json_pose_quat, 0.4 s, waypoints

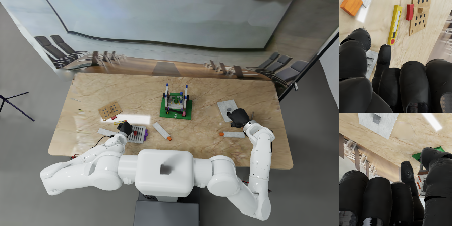R 379 -361 216, 11 45 -89, -97 -15 -19, 24, tips 9 -129 187, 11 -162 188, -3 -130 114, 11 -124 105, 25 -126 96. L 345 310 67, 14 41 -90, 96 -27 3, 24, tips -14 140 200, -13 162 187, -25 138 99, -4 131 97, 12 130 94. Camera -166 -34 1308, 47 3 -88, 5 -100 -1
{"right": {"position": [0.379, -0.361, 0.216], "rotation": [0.213, -0.753, 0.614, 0.104], "gripper": 0.024, "thumb": [0.009, -0.129, 0.187], "index": [0.011, -0.162, 0.188], "middle": [-0.003, -0.130, 0.114], "ring": [0.011, -0.124, 0.105], "little": [0.025, -0.126, 0.096]}, "left": {"position": [0.345, 0.310, 0.067], "rotation": [0.122, -0.776, -0.590, -0.185], "gripper": 0.024, "thumb": [-0.014, 0.140, 0.200], "index": [-0.013, 0.162, 0.187], "middle": [-0.025, 0.138, 0.099], "ring": [-0.004, 0.131, 0.097], "little": [0.012, 0.130, 0.094]}}

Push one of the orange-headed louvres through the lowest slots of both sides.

{"right": {"position": [0.376, -0.362, 0.211], "rotation": [0.207, -0.753, 0.615, 0.106], "gripper": 0.027, "thumb": [0.009, -0.130, 0.186], "little": [0.025, -0.127, 0.096]}, "left": {"position": [0.318, 0.319, 0.037], "rotation": [0.146, -0.773, -0.588, -0.189], "gripper": 0.026, "thumb": [-0.014, 0.141, 0.200], "index": [-0.013, 0.161, 0.187]}}
